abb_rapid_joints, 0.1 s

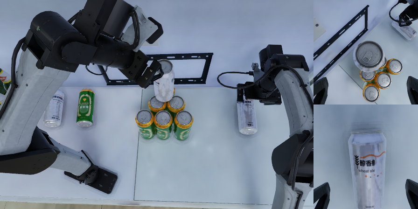R joints 17 137 134 -82 0 2, 463 -170 107, 9 2 -100, 26 -97 1, 98. L joints -25 86 120 -84 2 1, 295 169 384, 57 -29 -77, -44 -90 1, 98. Camera -1 3 787, 42 21 -88, 37 -93 -5
T_ROB_R: MoveAbsJ [16.8,136.8,133.7,-81.5,0.4,1.9], vmax, fine, tool0;
T_ROB_R: g_MoveTo 97.8;
T_ROB_L: MoveAbsJ [-24.8,85.7,119.5,-83.8,1.6,0.7], vmax, fine, tool0;
T_ROB_L: g_MoveTo 97.9;

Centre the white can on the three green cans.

T_ROB_R: g_MoveTo 98.1;
T_ROB_L: MoveAbsJ [-26.3,84.8,115.0,-76.2,-0.2,0.3], vmax, fine, tool0;
T_ROB_L: g_MoveTo 98.2;
